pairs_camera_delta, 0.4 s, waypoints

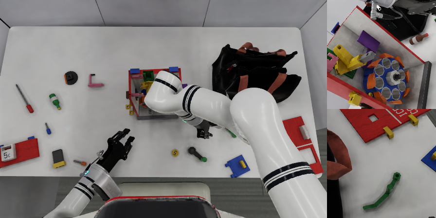R 153 68 803, 47 34 81, -26 93 -25, 27. L -115 89 776, 49 -65 58, 32 75 58, 31. Camera 866, 0 -25 -97

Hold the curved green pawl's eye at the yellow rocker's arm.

R: position x=+46 y=-9 z=+5 rotation rx=+0.5 ry=+0.5 rz=-0.1 grip=+1 | L: position x=+0 y=+0 z=+0 grip=+1
